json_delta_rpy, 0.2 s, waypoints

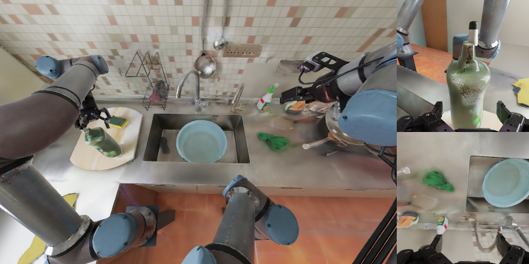R 376 -347 615, 47 2 -88, 1 100 2, 88. L 407 479 400, -81 -33 -48, -40 91 5, 87. Camera 67 2 966, 49 -2 -87, -4 -100 0

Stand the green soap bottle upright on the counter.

{"left": {"position": {"x": -35.8, "y": -15.8, "z": -18.4}, "rotation": {"roll": 0.2, "pitch": 0.1, "yaw": 0.2}}}
